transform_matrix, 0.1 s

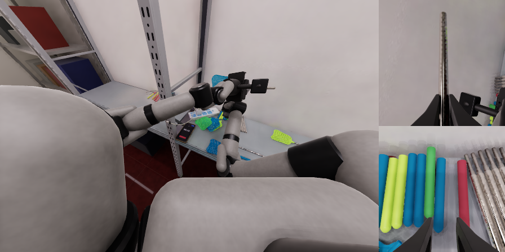R 615 -219 59, 59 -30 -75, -46 -89 -1, 21. L 489 -180 320, 48 -83 -27, -48 1 -88, 8. Base. Camera 64 62 530, 70 1 -72, 0 -100 -1
right matrix: 0.660 -0.463 0.591 0.615 -0.353 -0.886 -0.301 -0.219 0.663 -0.010 -0.748 0.059; gripper: 0.021
left matrix: -0.734 -0.479 0.482 0.489 -0.553 0.007 -0.833 -0.180 0.396 -0.878 -0.270 0.320; gripper: 0.008
base: 0.000 0.000 0.000

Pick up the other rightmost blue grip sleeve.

right matrix: 0.653 -0.508 0.562 0.628 -0.369 -0.861 -0.349 -0.233 0.661 0.020 -0.750 0.040; gripper: 0.007
left matrix: -0.732 -0.480 0.483 0.489 -0.554 0.008 -0.832 -0.180 0.396 -0.877 -0.271 0.320; gripper: 0.000
